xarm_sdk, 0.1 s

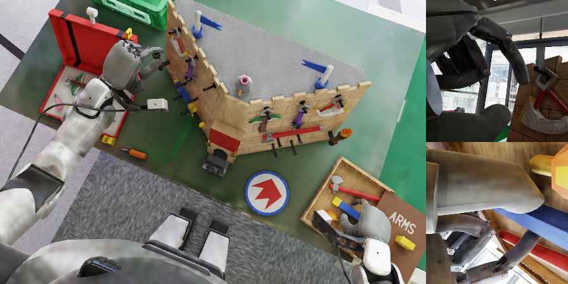R 352 -389 17, 0 0 -100, 96 -27 0, 36, tips 97 90 121, 81 159 120, 44 105 59, 26 112 67, 5 111 69. L 506 238 236, 82 -35 -45, -41 20 -89, 29, tips 47 -102 136, 37 -157 131, 12 -108 69, -7 -113 76, -29 -111 74. Camera 183 -33 974, 22 9 -97, 36 -93 0
right.set_servo_cartesian([352.0, -389.3, 17.2, 180.0, -0.1, 74.1])
right.set_gripper_position(326)
right.move_thumb(97.0, 90.0, 121.3)
right.move_index(80.6, 159.4, 119.7)
right.move_middle(44.2, 104.8, 59.5)
right.move_ring(25.9, 111.9, 67.1)
right.move_little(4.9, 111.4, 69.4)
left.set_servo_cartesian([505.6, 238.5, 235.6, -116.9, 1.2, -113.5])
left.set_gripper_position(263)
left.move_thumb(46.6, -102.0, 136.5)
left.move_index(37.3, -157.1, 130.8)
left.move_middle(11.9, -107.9, 69.2)
left.move_ring(-7.1, -113.0, 75.6)
left.move_little(-28.9, -110.5, 74.2)

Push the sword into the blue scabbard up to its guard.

right.set_servo_cartesian([355.8, -389.1, 15.0, 179.9, -0.1, 74.1])
right.set_gripper_position(185)
right.move_thumb(97.0, 96.2, 121.0)
right.move_index(79.6, 149.1, 118.7)
left.set_servo_cartesian([492.5, 258.1, 225.7, -121.2, 0.5, -112.0])
left.set_gripper_position(305)
left.move_thumb(46.6, -102.7, 136.4)
left.move_index(37.3, -157.0, 130.8)
